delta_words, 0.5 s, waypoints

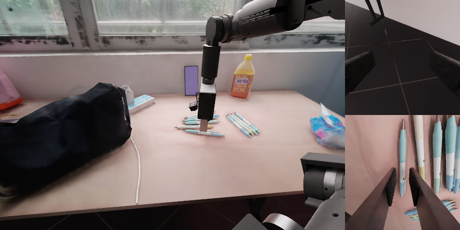R 108 334 470, 1 100 0, 20 0 98, 20. L -616 740 103, -43 67 60, 81 0 58, 86. Base. Head -35 32. Camera 370, 0 52 85, 100 0 0

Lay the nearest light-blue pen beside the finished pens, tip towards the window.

R down 4 tipaway 0 close 1 L right 0 B500500499 E501500
